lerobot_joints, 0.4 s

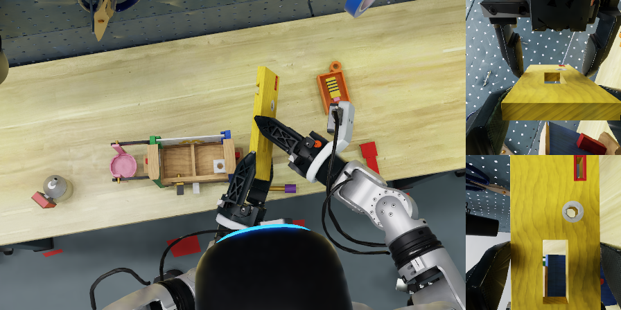R joints -16 -25 18 7 92 25 10, 292 -41 123, 69 68 -25, 0 -35 -94, 70. L joints -26 18 -76 24 34 19 62, 242 -22 115, 88 -44 19, 2 -37 -93, 70. Camera 103 32 1029, 17 -2 -99, -11 -99 0
{"right_j1.pos": -15.9, "right_j2.pos": -24.6, "right_j3.pos": 17.7, "right_j4.pos": 7.0, "right_j5.pos": 91.7, "right_j6.pos": 25.2, "right_j7.pos": 10.3, "right_grip.pos": 85, "left_j1.pos": -26.5, "left_j2.pos": 18.0, "left_j3.pos": -76.0, "left_j4.pos": 24.2, "left_j5.pos": 34.4, "left_j6.pos": 19.0, "left_j7.pos": 62.2, "left_grip.pos": 86}

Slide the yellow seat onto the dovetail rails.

{"right_j1.pos": -16.0, "right_j2.pos": -24.7, "right_j3.pos": 17.6, "right_j4.pos": 7.4, "right_j5.pos": 91.4, "right_j6.pos": 25.9, "right_j7.pos": 10.9, "right_grip.pos": 98, "left_j1.pos": -26.5, "left_j2.pos": 18.1, "left_j3.pos": -75.8, "left_j4.pos": 24.3, "left_j5.pos": 34.4, "left_j6.pos": 19.3, "left_j7.pos": 61.7, "left_grip.pos": 36}
